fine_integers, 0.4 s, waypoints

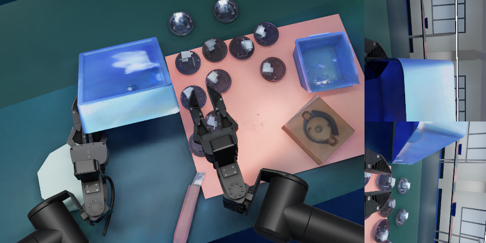R 469 -28 100, 94 28 -20, 30 -95 7, 29. L 449 242 114, 98 18 4, 19 -98 -7, 3. Camera 148 18 1046, 26 0 -97, 1 -100 0
46906,-2798,9995,-22975,-4302,-18876,2934,44945,24189,11371,-20539,-1207,-21258,345

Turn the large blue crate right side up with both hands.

45170,2968,11226,-20245,-3855,-21416,4396,44949,24185,11348,-20523,-1233,-21284,0
